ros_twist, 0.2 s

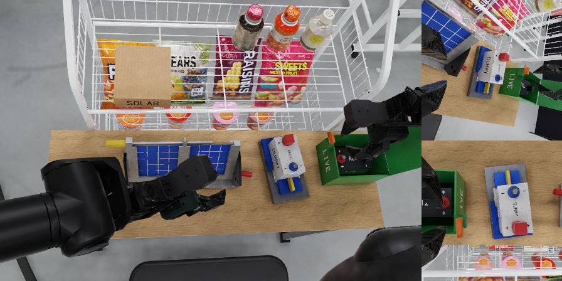R 399 -264 48, -1 13 -99, 100 2 0, 40. L 295 68 78, 27 -70 -67, -93 -36 1, 32. Camera 133 204 854, 31 -15 -94, -5 -99 14

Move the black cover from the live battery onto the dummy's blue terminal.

right_twist: {linear: {x: -0.022, y: -0.128, z: -0.029}, angular: {x: -0.09, y: -0.02, z: -0.01}}
right_gripper: {position: 0.040}
left_twist: {linear: {x: 0.000, y: 0.000, z: 0.000}, angular: {x: 0.00, y: 0.00, z: 0.00}}
left_gripper: {position: 0.032}
